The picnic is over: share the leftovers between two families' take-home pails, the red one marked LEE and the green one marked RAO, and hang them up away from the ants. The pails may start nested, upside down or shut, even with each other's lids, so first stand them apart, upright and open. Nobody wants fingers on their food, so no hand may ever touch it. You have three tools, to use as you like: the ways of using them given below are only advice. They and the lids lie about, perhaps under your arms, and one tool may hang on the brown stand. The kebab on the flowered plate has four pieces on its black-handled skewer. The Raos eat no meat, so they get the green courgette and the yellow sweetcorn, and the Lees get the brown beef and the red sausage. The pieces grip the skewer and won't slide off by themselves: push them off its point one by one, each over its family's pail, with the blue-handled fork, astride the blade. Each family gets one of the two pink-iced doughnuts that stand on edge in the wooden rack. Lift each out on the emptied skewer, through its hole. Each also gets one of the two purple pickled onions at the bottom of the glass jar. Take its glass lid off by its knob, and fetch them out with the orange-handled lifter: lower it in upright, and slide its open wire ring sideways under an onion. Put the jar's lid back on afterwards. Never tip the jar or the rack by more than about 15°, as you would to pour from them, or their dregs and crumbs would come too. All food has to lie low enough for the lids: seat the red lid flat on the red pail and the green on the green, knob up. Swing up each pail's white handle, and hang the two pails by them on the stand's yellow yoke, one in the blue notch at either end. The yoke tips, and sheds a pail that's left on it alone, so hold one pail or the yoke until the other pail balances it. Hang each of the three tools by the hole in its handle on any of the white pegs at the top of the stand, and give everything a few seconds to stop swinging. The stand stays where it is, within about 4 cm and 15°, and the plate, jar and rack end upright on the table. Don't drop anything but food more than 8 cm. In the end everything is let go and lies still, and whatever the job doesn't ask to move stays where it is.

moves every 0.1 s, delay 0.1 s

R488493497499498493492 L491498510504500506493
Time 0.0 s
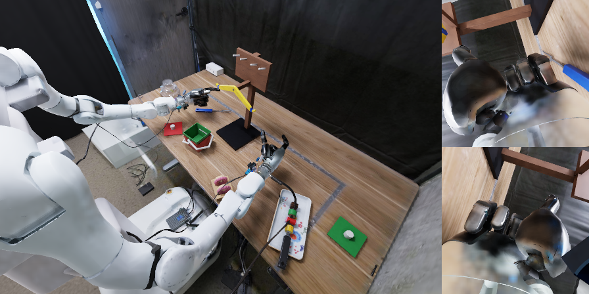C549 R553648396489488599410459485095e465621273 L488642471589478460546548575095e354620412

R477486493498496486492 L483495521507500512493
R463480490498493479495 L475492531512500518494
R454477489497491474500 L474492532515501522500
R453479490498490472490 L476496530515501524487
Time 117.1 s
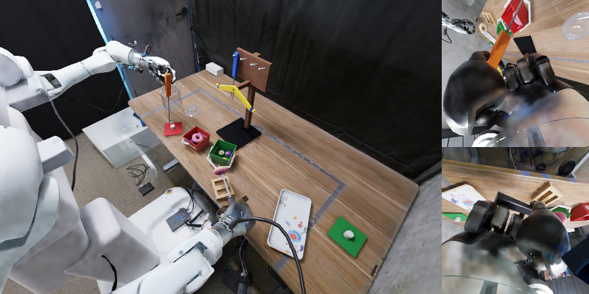C549 R508658321490587548404504473022e402613239 L438611447536545418582526551023e318598420

hold
hold
hold
hold
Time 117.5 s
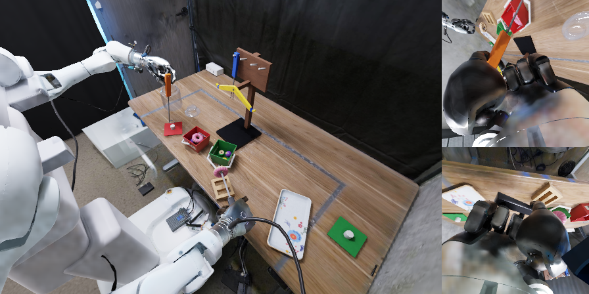C549 R507659321490587547404503474022e402613239 L438611447536545418582526551023e318598420

hold
hold
hold
hold
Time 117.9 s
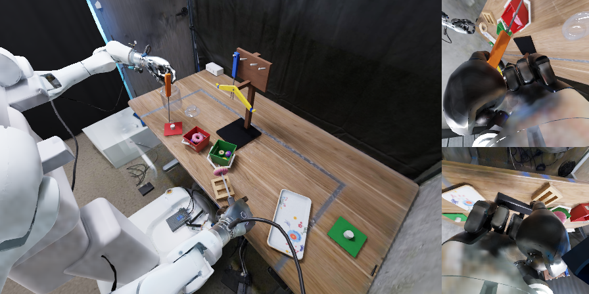C549 R507658321490587547404503474022e402613239 L438611447536545418582526551023e318598420

hold
hold
hold
hold
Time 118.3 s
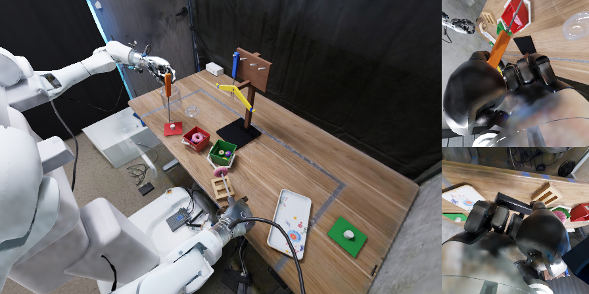C549 R507658321490587547404503474022e402613239 L438611447536545418582526551023e318598420

hold
hold
hold
hold
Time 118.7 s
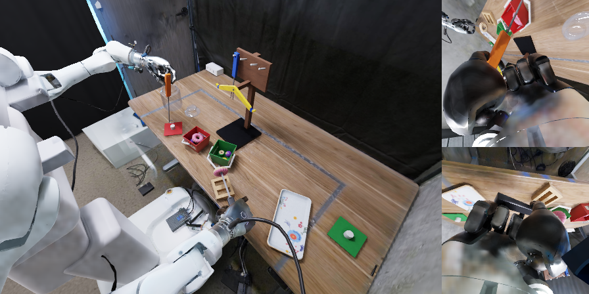C549 R507658321490587547404503474022e402613239 L438611447536545418582526551023e318598420

hold
hold
hold
hold
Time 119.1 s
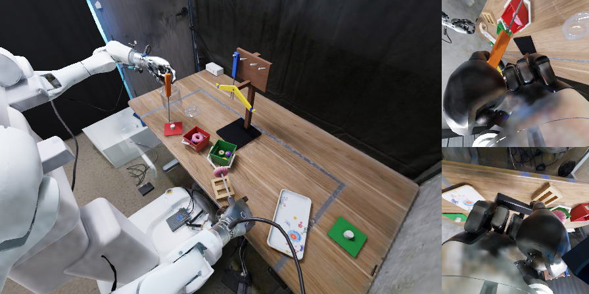C549 R507658321490587547404503474022e402613239 L438611447536545418582526551023e318598420

hold
hold
hold
hold
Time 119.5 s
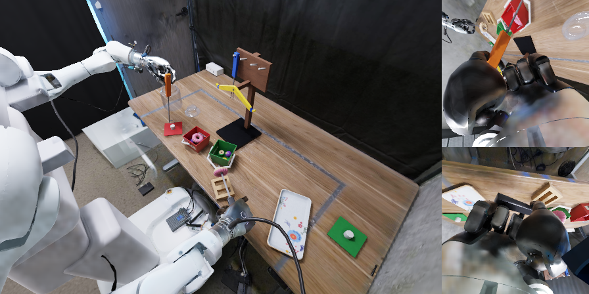C549 R507658321490587547404503474022e402613239 L438611447536545418582526551023e318598420

hold
hold
hold
hold
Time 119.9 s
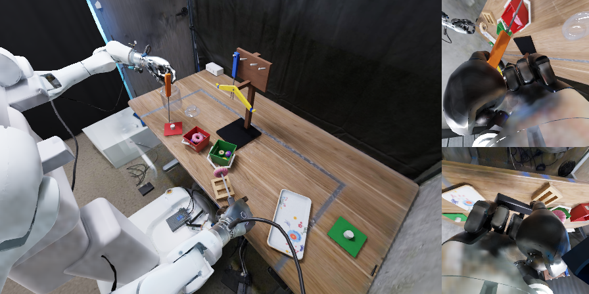C549 R507658321490587547404503474022e402613239 L438611447536545418582526551023e318598420

hold
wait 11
R507490512501495497490
R513479524502490494490
R523472538503484489490
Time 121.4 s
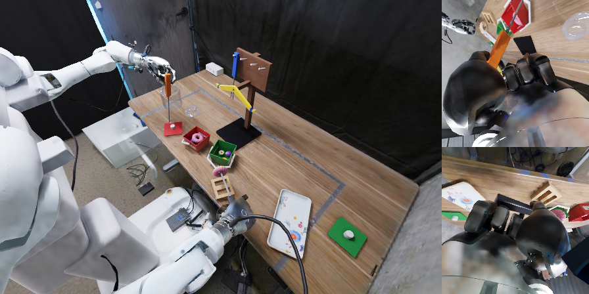C549 R508656323490587547405505469022e406614238 L438611447536545418582526551023e318598420

R527473545504481488490
R530480550505480487490
R530485553505479487490
R530494553505479487490
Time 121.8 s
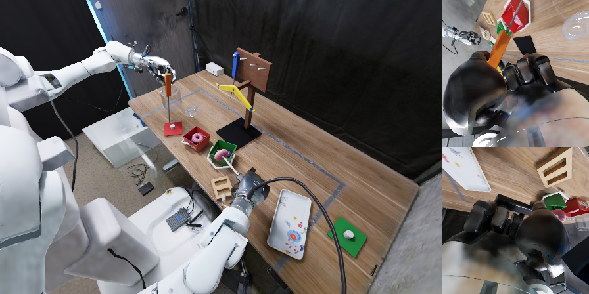C549 R519647341492586550419524446022e430618240 L438611447536545418582526551023e318598420

R531498554505479486490
R529509550503480488490
R527514547503481489490e568488538
R517513532498487487490
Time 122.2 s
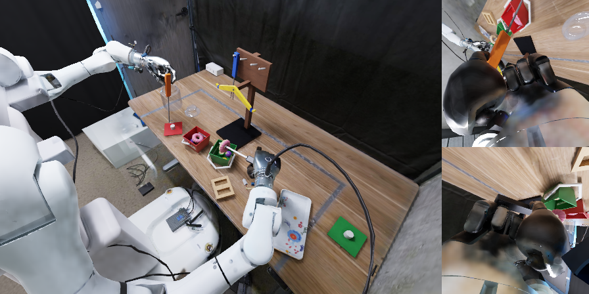C549 R532648364493584554448543426022e458617251 L438611447536545418582526551023e318598420

R507510519493493486490
R497503511491497485490
R494497507490499484490
R491494506490499484490
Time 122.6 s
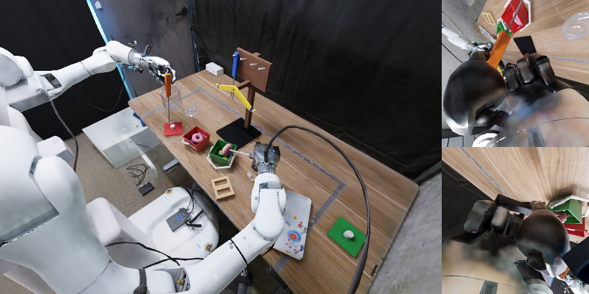C549 R534650369507590544460543419022e466615255 L438611447536545418582526551023e318598420

R490494506490499484490
R488491508492499486490
R486489509493499488490
R487489509494500490490
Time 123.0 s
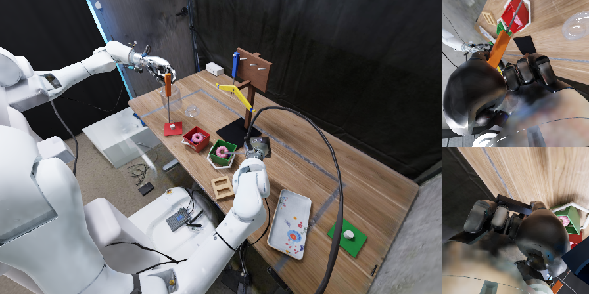C549 R531647371526591531470539413022e463616253 L438611447536545418582526551023e318598420

R487489509495500492490
R488489508495499492490e502498499
R488488508495499492490e504498500
R489488508494499492490
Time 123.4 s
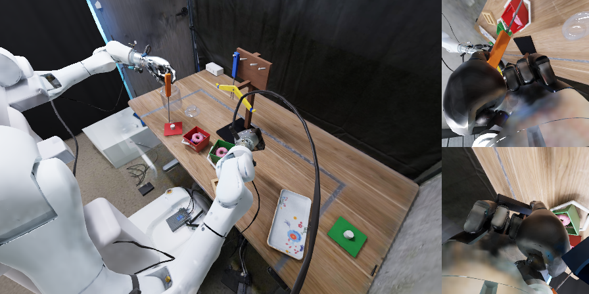C549 R526643374537590524474535410022e462616254 L438611447536545418582526551023e318598420

R489488508495499492490
R491485507496500492490
R492484506496500492490
R496480505497499495490
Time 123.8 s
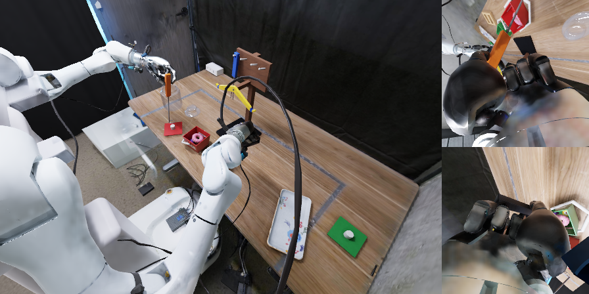C549 R523638376547587517477531408022e463616255 L438611447536545418582526551023e318598420

R500477502498499497490
R507476498501500500490
R511477495502500502490
R512482494502501502490
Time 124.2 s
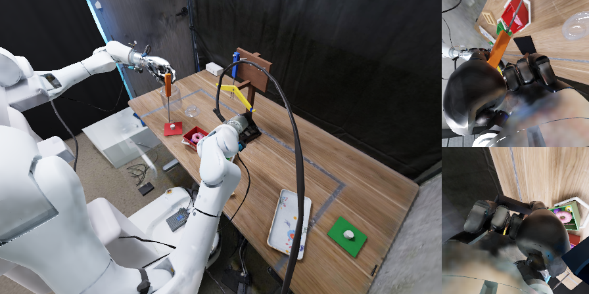C549 R522630377548586517479530407022e467615256 L438611447536545418582526551023e318598420

R510487495
R505495497
R504498499
R502500499
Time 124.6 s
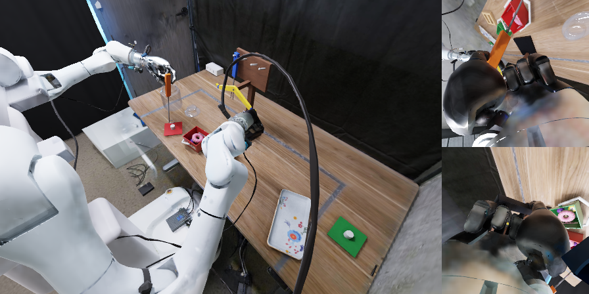C549 R525626375547587518478531408022e470613256 L438611447536545418582526551023e318598420

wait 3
R513497489494501502490
R525494478487503503490
R534511473485505502490
R532534474485504503490
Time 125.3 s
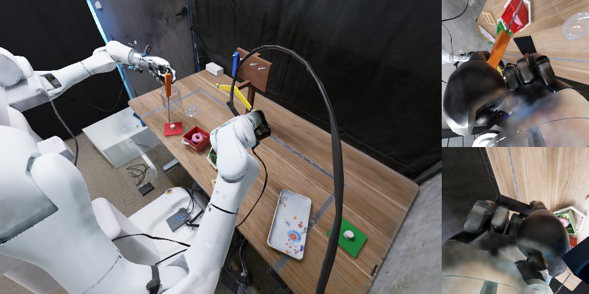C549 R531625369545589506474519405022e475609257 L438611447536545418582526551023e318598420

R521547479488503504490
R515541487492502503490
R505534494496500502490
R501528498
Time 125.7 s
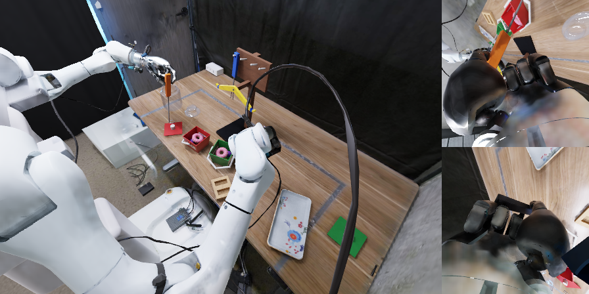C549 R540641361541591491470505405022e479606258 L438611447536545418582526551023e318598420

R503523499
R506521497
R511518496
R513517495
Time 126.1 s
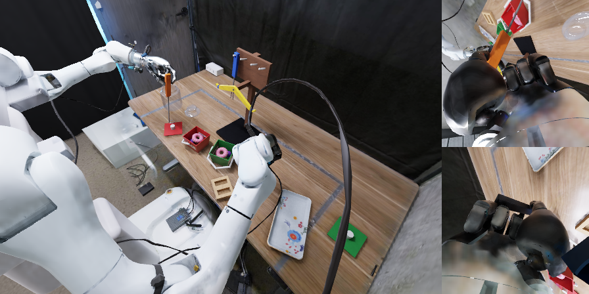C549 R543649361541591491470504405022e478607257 L438611447536545418582526551023e318598420

R513518495
R512517495
R510516496
R509516497
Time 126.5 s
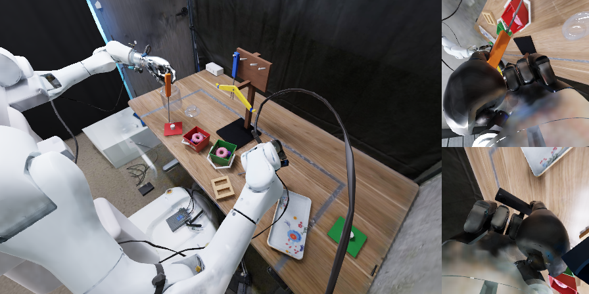C549 R548655359541591491470504405022e478607258 L438611447536545418582526551023e318598420

R509516497
R509516497e504496500
R505510498
R501505499
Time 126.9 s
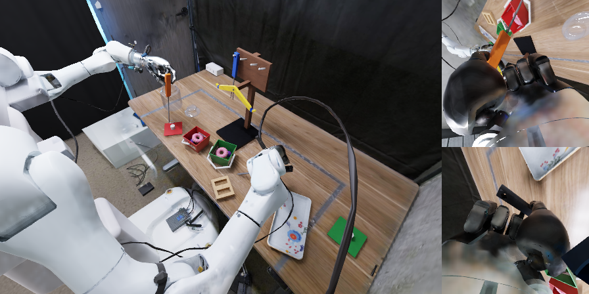C549 R552660358541591491470504405022e479606258 L438611447536545418582526551023e318598420

hold
hold
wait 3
R500484500
R500468500
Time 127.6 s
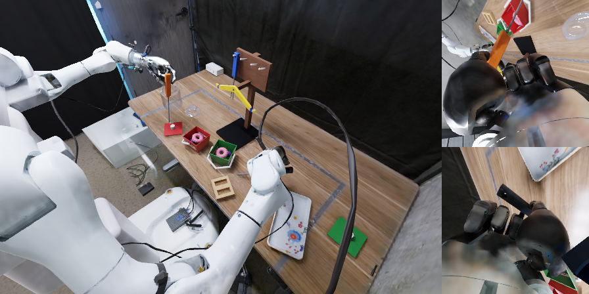C549 R551661357540591490470503405022e480605258 L438611447536545418582526551023e318598420

R500449513502492490490
R499441524504484482490
R493445531505480479490
R493450531504479477490
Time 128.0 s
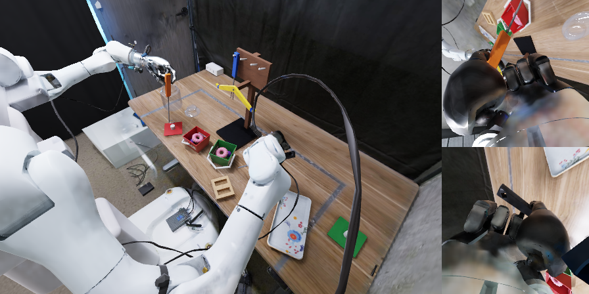C549 R551642364555584500485509402022e482601256 L438611447536545418582526551023e318598420

R492454531504478477490
R492455531504478477490
R492455531504479477490
R491454532504479477490e510478493
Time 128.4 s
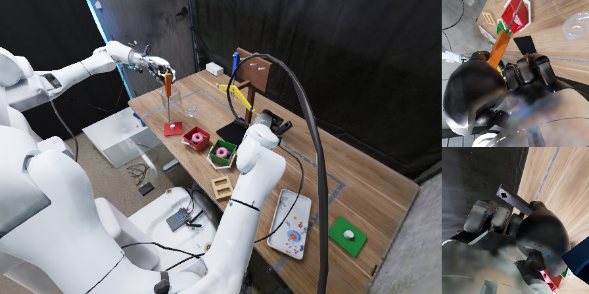C549 R549623376576560525520514403022e485595253 L438611447536545418582526551023e318598420

R491454532504478477490e512477496
R492455532504478477490
R488461538504481480490
R485466543503483482490
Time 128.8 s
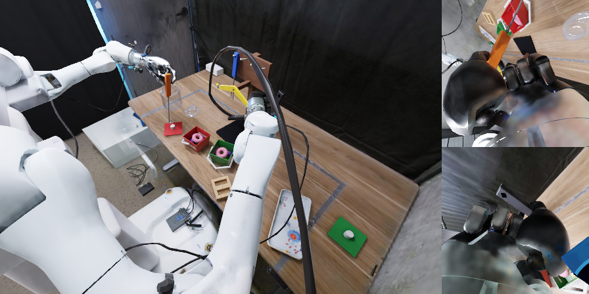C549 R546604390579532552553507415022e489589253 L438611447536545418582526551023e318598420

R477481549502489489490
R473494551501496496490
R469502548
R470502543
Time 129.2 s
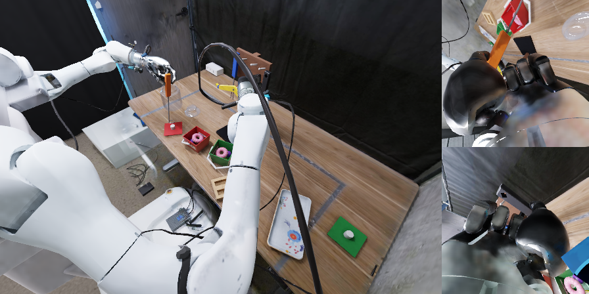C549 R538598409576520562563501422022e494591266 L438611447536545418582526551023e318598420

R475501535e505505529
R478502530e503503525
R483502523
R485502520
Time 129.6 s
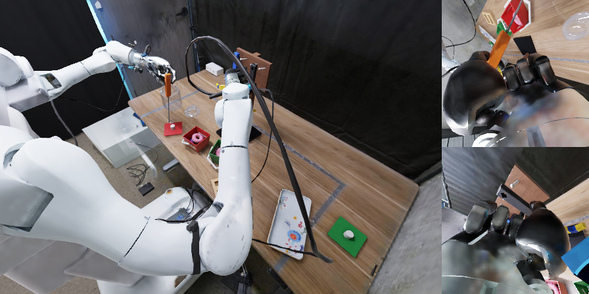C549 R528599423575520563564501423022e496594278 L438611447536545418582526551023e318598420

R490501514
R493500509
R497500504
hold
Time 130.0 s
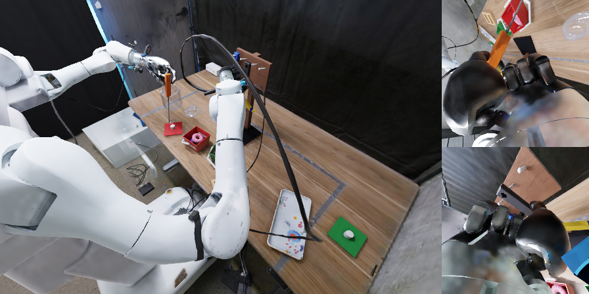C549 R524600428575520563564501423022e495595283 L438611447536545418582526551023e318598420

hold
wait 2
R503500502
R506501503
R506501503500499499490
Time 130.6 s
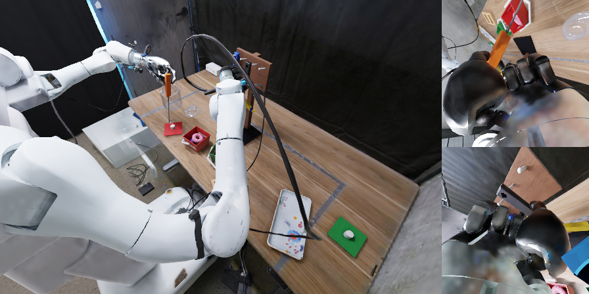C549 R525600428575520563564501423022e495595284 L438611447536545418582526551023e318598420

R505501503
R506500504
R505500504
R503500502
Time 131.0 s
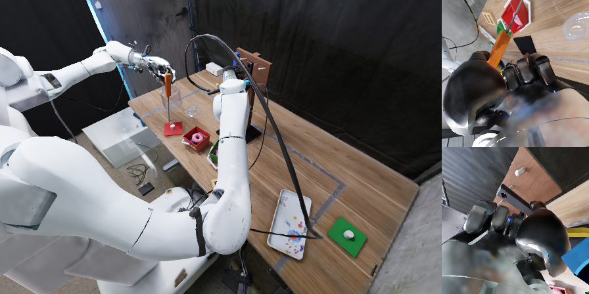C549 R527600430575520563564500424022e496595285 L438611447536545418582526551023e318598420

hold
hold
hold
R502499502
R505500504
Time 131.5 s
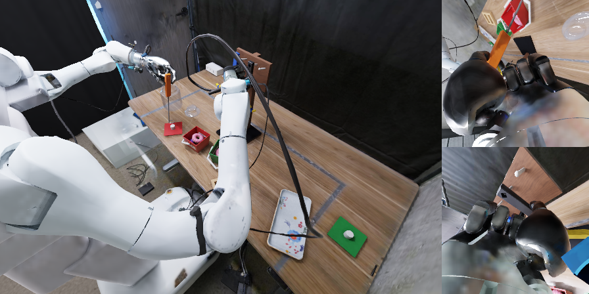C549 R528600430575520563565500424022e496594285 L438611447536545418582526551023e318598420

R504500503
R504500503
R506500504
R506501504
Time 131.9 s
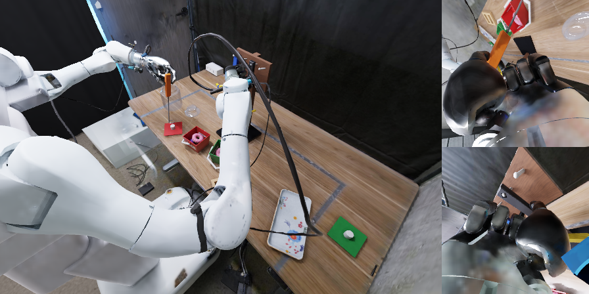C549 R530601432575520564565500424022e496594286 L438611447536545418582526551023e318598420

R503500502
hold
hold
hold
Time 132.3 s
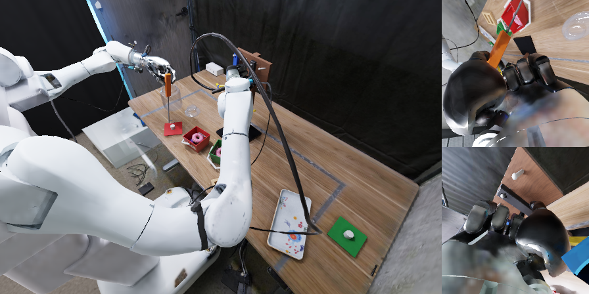C549 R530601432575520563565500424022e497594287 L438611447536545418582526551023e319599421

R501499500500500500504 L506497492501504498490
L511495485503508497490
R501500500500500500514 L514493481504510496490
R500500500500500500506 L514493481505510496490
R500500500500500500511 L514494481505509497490
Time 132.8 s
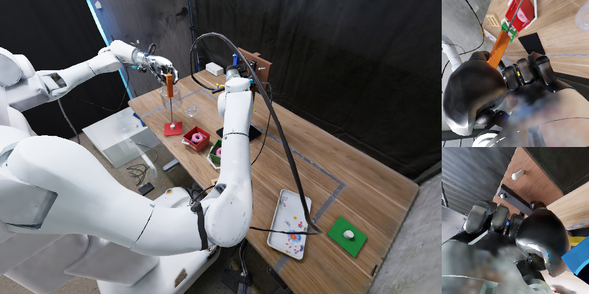C549 R530601432575520563565500424025e497594287 L442608440529547417588519543023e323599423

R499501500500500501510 L513494481505509497490
R492498494500500501505 L513493480505510496490
R485495488 L514493481504510496490
R478493483 L514494482504510497490
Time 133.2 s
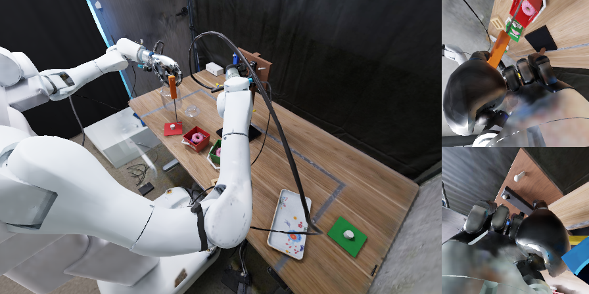C549 R529599431575520563564501423033e496594286 L447606433521552417594512531023e329600426

R475493481 L514494481505510497490e518496512
R466490475 L515492480505510496490e519494513
R459487470 L515492479505511496490
R460484464500497499500 L516492478505511496490
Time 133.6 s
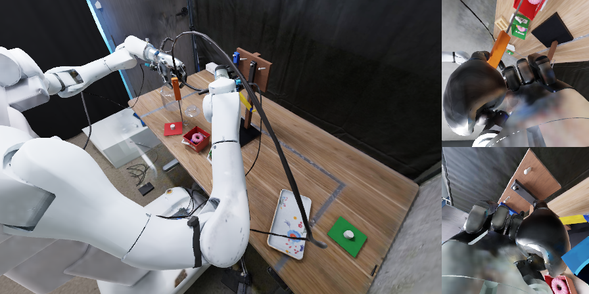C549 R518596422575520563564501423033e495594278 L453603425512557419598505518023e338599430

R466483460501495498500e496487457 L517492478505511496490
R483485456503490496500e493473438 L515493479505511496490
R493487455504485494500 L514493480505510496490e523490512
R495495457503484493506 L515493480505510496490e523487513
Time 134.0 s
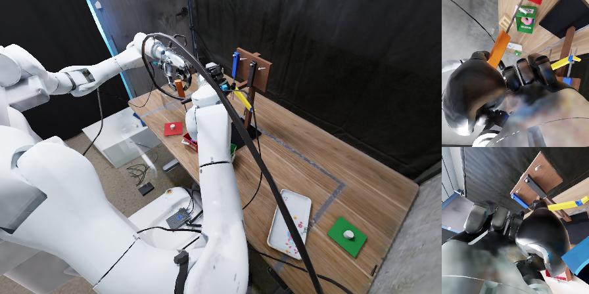C549 R506589406567515572573501432033e492588259 L459600416503562422600499502023e349600433

R488500461504482493506 L515493479505511496490
R478509466504480493508 L517492476506513496490
R471516469504479493506e473519479 L519491474507513496490
R458526480505477493506e480534494 L513493484504508497490e521485510
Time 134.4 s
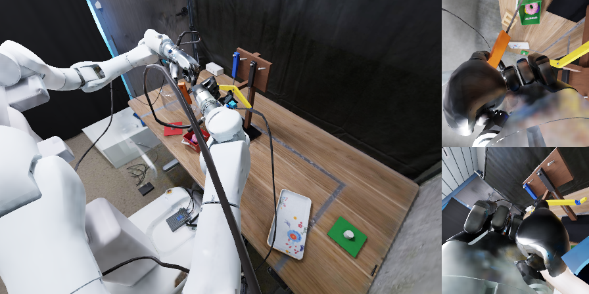C549 R498588392544503590589495456041e483579240 L465597406494568427599493485023e360597437

R450531490506476493500 L505497494501503499490e504484510
R447535501504479494500 L501503501
R452533508503484496500
R464523509502489498500e508506513
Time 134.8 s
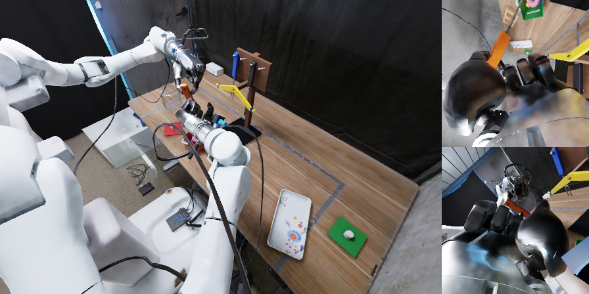C549 R479600389515493599598486484045e479590241 L467596403491570429598492480023e364593439

R475516507501493499500e510497509 Le497490506
R486511504501496499500 Le496488507
R489509503
R495505502e504497502
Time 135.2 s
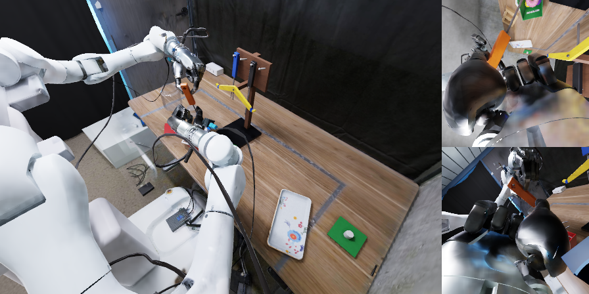C549 R470605391505490599599484493045e481592245 L468595403492570429598492480023e363591441

R497502500e504494501
R498501499
R498501500
hold
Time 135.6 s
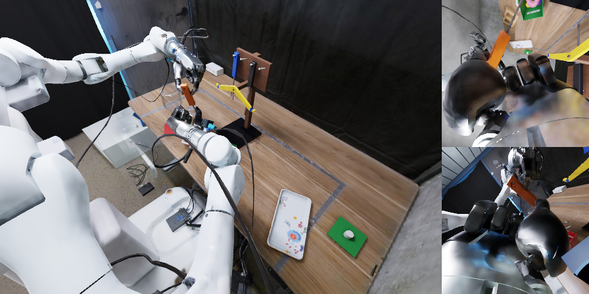C549 R469606392505490599598484493045e482591245 L467595403491570429598492480023e363591441

hold
hold
hold
R500499511
R501499520499499500500
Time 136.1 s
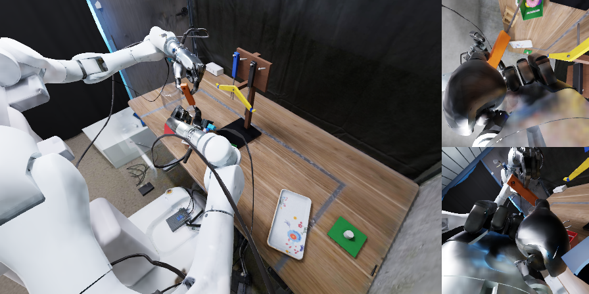C549 R469606392505490599599485493045e482591246 L468595403492570429598492480023e363590441

R501499516e511501515
R502499514e512495512
R502500513
R501500513 Le498492504
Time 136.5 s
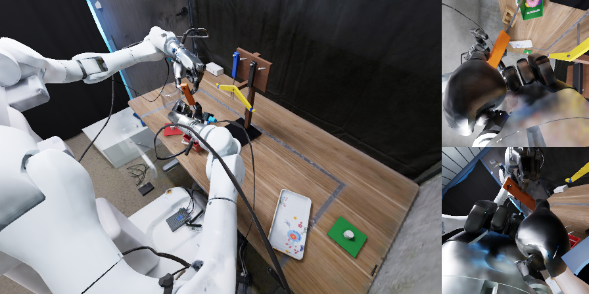C549 R469605399504491599599485494045e486593252 L468595403492570429598492480023e363590441

R502500510 Le498492505
R501500508e508495507
R502500507e509492506
R501501507
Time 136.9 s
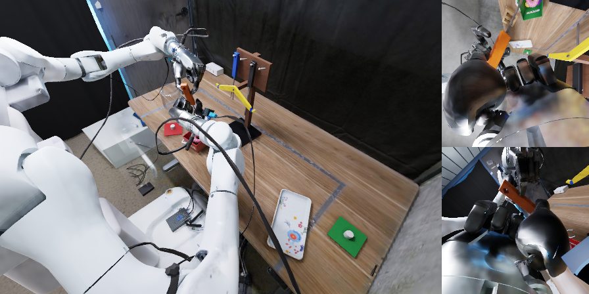C549 R469605403504491599599485494045e488594256 L468595403492570429598492480023e363589442

R501501507
R501500507
R501501504500500500460e505496504
R501501502500500500460e504494501
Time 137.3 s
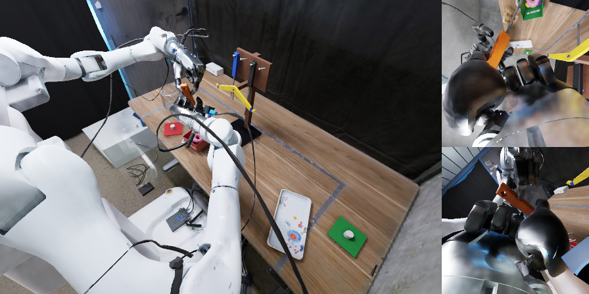C549 R469605405504491599599485494034e489593258 L467595403491570429598492480023e363589442

R501501500499500500481
R500501500499500500481
R500501500500500500481
hold
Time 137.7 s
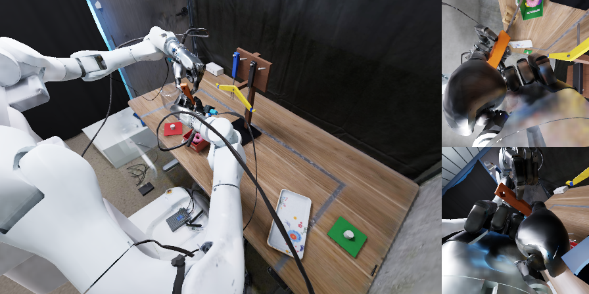C549 R470605406504491600599485494023e490592258 L467595403492570429598492480023e363588442

hold
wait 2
L500500500500500500506
hold
hold
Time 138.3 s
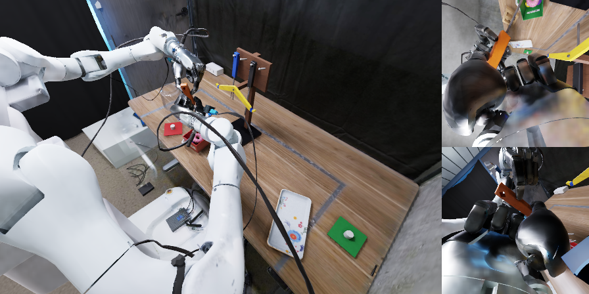C549 R470605406504491599599485494023e490592258 L468595403492570429598492480023e363588442

hold
hold
L500500500500500500514
L500500500500500500511
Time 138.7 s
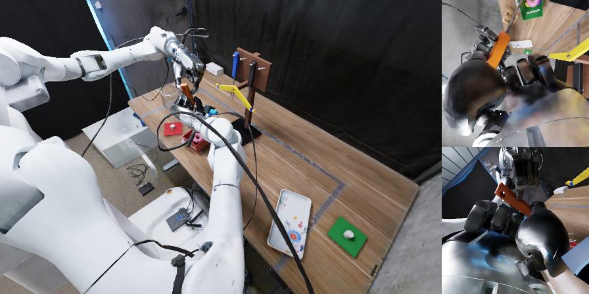C549 R469605406504491599599485494023e490592258 L468595403492570429598492480024e363588442

hold
hold
hold
hold
L500500500500500500515
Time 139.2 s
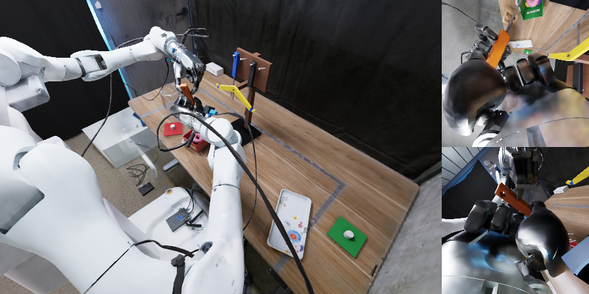C549 R469605406504491600599485494023e490592258 L468595403492570429598492480028e363588442

L500500500500500500515
L500500500500500500507
hold
hold
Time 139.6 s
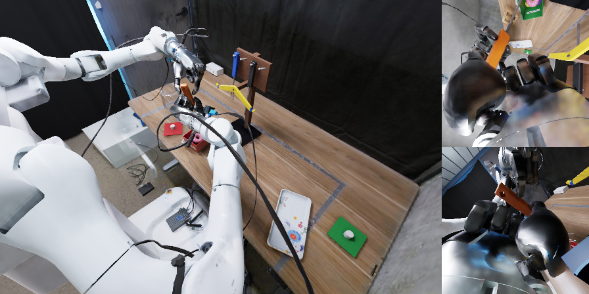C549 R469605406504491600599485494023e490592258 L468595403492570429598492480041e363588442

hold
L501490510
L502479521
L500493539506496500509
L497513551512492502509
Re505492499 L492533553515489504509e480483507
